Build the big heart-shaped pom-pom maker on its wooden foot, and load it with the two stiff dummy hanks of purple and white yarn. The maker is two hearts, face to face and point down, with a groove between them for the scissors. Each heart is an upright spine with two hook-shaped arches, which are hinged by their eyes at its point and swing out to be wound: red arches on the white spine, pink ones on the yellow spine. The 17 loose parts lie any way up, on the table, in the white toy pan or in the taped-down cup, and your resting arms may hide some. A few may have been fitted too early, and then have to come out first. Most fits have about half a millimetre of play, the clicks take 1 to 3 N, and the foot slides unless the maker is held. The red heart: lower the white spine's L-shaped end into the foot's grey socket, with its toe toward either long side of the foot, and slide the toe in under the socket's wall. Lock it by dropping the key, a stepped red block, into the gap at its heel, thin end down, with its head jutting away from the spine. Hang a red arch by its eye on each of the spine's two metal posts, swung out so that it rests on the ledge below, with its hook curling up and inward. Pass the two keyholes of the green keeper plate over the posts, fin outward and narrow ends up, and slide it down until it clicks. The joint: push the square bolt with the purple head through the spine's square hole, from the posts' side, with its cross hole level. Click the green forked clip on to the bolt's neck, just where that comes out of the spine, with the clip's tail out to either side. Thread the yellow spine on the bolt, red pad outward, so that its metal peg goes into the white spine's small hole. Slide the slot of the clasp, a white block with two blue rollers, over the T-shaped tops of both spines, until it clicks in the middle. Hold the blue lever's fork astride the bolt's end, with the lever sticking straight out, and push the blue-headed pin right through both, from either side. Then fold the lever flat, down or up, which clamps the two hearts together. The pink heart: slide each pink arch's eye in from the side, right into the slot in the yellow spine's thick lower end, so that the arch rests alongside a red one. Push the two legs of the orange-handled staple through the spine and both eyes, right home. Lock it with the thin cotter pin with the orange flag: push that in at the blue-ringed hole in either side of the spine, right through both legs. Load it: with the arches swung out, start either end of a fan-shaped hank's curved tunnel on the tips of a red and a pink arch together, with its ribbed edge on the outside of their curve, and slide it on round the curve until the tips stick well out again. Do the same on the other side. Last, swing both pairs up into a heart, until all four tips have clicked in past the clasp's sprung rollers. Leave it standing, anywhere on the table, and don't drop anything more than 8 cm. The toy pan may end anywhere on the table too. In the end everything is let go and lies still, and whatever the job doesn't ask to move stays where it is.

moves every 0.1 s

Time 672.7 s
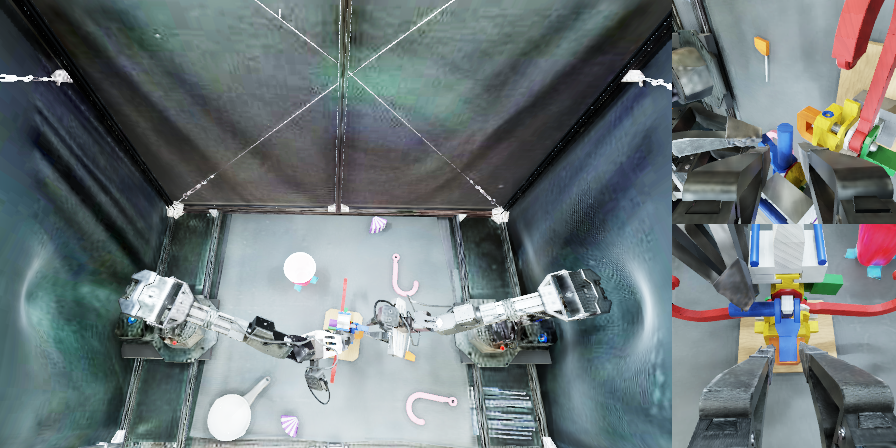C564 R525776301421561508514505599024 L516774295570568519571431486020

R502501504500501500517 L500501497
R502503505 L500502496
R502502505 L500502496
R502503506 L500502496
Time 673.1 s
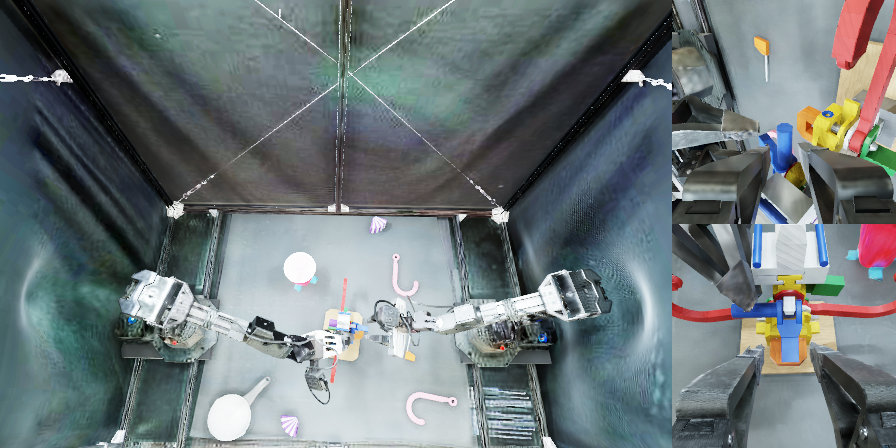C564 R525776301421561507514506599033 L516774295570568519571431486020

R503503505 L500501497
R503503505 L500501496
R503502505 L500501497
R503503505 L500502496
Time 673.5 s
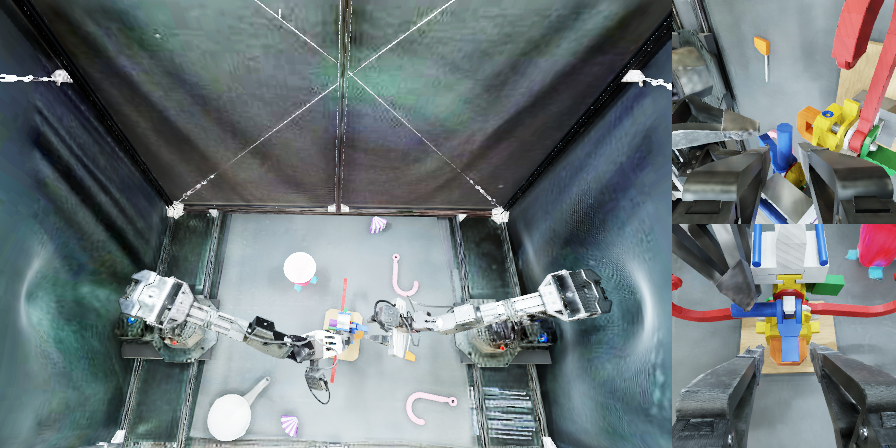C564 R525776301421561508514506599033 L516774295570569519571431486020

R502502505 L500502497
R503502505 L500502497
R503503505 L500502496
R503503505 L500502497
R503503505 L500501496
R502502505 L500502497
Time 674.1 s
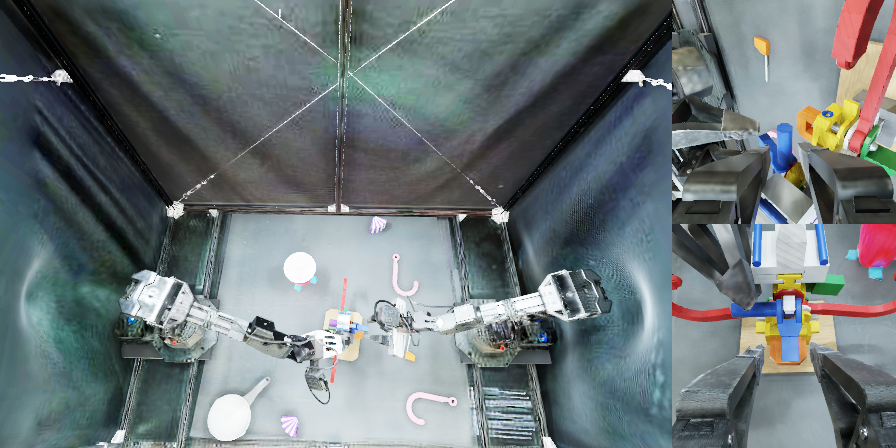C564 R525776301421561508514506599033 L516774295570569519571431486020

R502502506 L500501497
R503502505 L500501497
R502501505 L499502497
R502502505 L499502497
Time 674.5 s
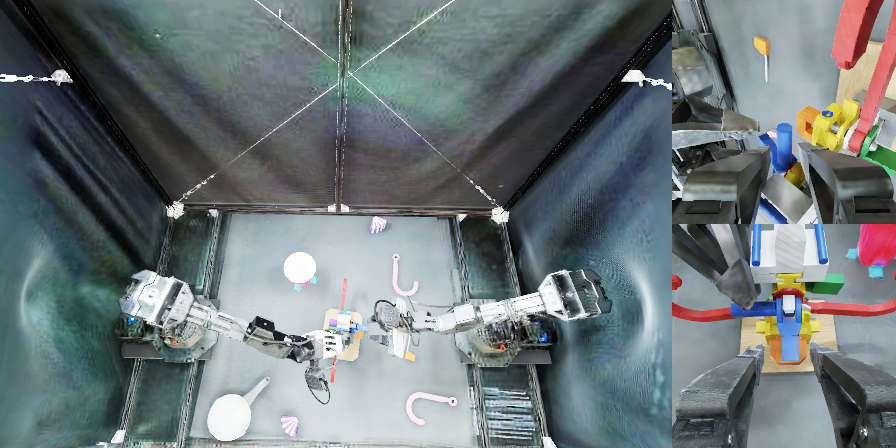C564 R525776301421561507514506599033 L516774295570569519571431486020

R502502505 L500501497
R502501505 L500501498
R502501505 L500501497
R502502505 L500501497
R502501505 L500501497
R502502505 L500501496
R502502505 L500501497
R502502506 L500502497
R503502505 L500501498
R502502505 L500501498
R502501505
R502502506
